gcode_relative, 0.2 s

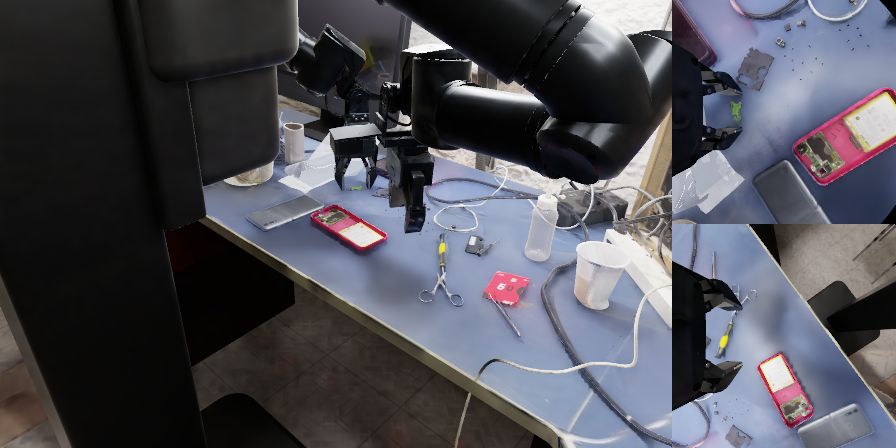R 221 -169 93, 0 0 -100, 58 81 0, 80. L 385 91 13, 0 -1 -100, -75 66 -1, 53. Camera -393 -602 516, 62 60 -51, 70 -72 0

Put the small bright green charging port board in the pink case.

T1 G91 G1 X-5.0 Y-24.1 Z6.9 A0.2 B-0.2 C-6.5 S79.4
T2 G91 G1 X-0.1 Y0.2 Z-0.8 A0.3 B0.2 C0.1 S30.3
